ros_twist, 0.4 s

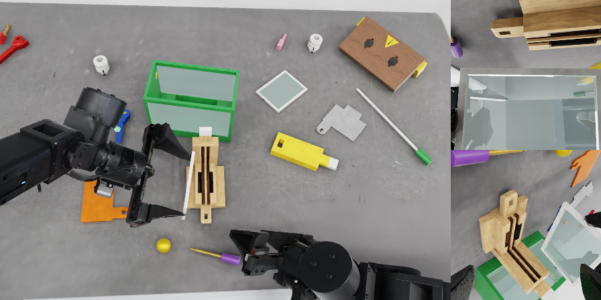R 153 -76 114, 58 60 -56, -14 74 66, 70. L 245 35 108, -9 -80 -59, 99 -14 3, 100. Camera 1 4 704, 46 -7 -89, -4 -100 5

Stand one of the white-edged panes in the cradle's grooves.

right_twist: {linear: {x: 0.001, y: -0.002, z: -0.002}, angular: {x: 0.00, y: 0.00, z: 0.01}}
right_gripper: {position: 0.070}
left_twist: {linear: {x: -0.029, y: -0.044, z: -0.075}, angular: {x: -0.17, y: 0.17, z: 0.14}}
left_gripper: {position: 0.059}
